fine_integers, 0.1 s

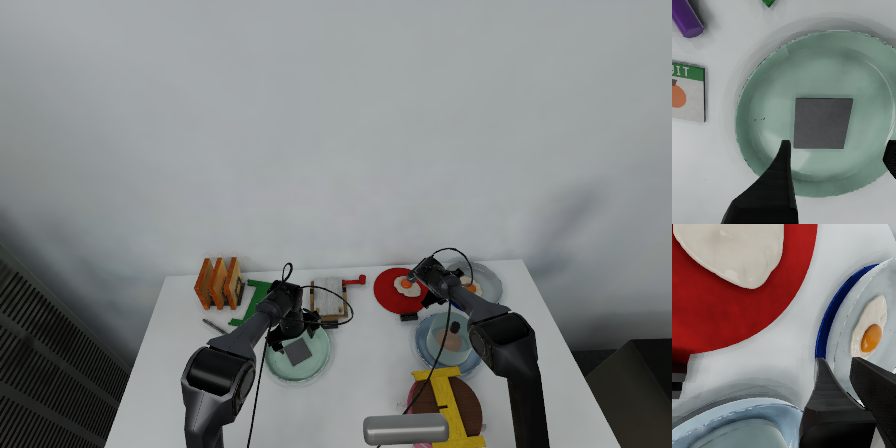R 482 -278 49, 23 -45 -86, 42 -76 50, 23. L 356 166 65, 0 0 -100, 47 -88 0, 77. Camera -101 59 959, 70 -2 -71, -5 -100 -2
48174,-27821,4938,25417,6491,1594,2254,35630,16638,6452,-30484,-7594,-64,7746

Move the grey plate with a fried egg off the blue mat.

48698,-28943,3344,25427,6390,1563,2192,35638,16634,6468,-30489,-7611,-54,7766
